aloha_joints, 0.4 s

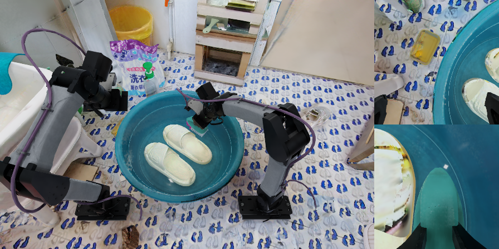R joints 34 103 73 -34 -7 -15, 343 -57 108, 29 34 -90, 77 -64 1, 18. L joints -15 76 90 -79 -8 -15, 278 258 298, 44 2 -90, 2 -100 -1, 90. Camera -193 2 855, 57 -2 -82, -1 -100 1
[-0.266, 1.327, 1.576, -1.378, -0.132, -0.258, 1.00, 0.592, 1.799, 1.267, -0.592, -0.121, -0.270, 0.20]

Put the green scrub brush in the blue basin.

[-0.266, 1.327, 1.576, -1.378, -0.132, -0.258, 1.00, 0.599, 1.844, 1.215, -0.508, -0.112, -0.267, 0.00]
